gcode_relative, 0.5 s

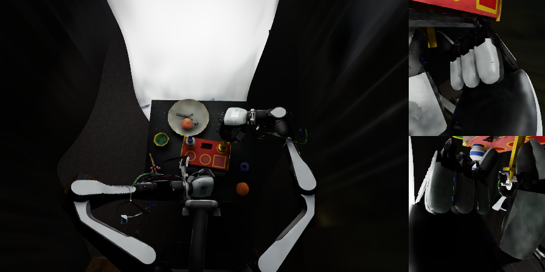R 467 -87 124, -71 45 -54, -52 -85 -2, 27, tips 40 97 68, 43 48 76, 23 76 1, 39 72 -12, 53 71 -25. L 327 15 37, 25 -3 -97, -12 -99 0, 9, tips 34 -90 73, 36 -58 79, 15 -76 10, 30 -76 -4, 44 -76 -15. Camera 64 6 1184, 37 0 -93, 3 -100 1

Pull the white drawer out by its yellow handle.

T1 G91 G1 X8.4 Y4.3 Z1.6 A-0.6 B-11.3 C-13.8 S34.5
T2 G91 G1 X-70.0 Y9.2 Z-0.3 A0.0 B0.3 C-0.1 S0.0
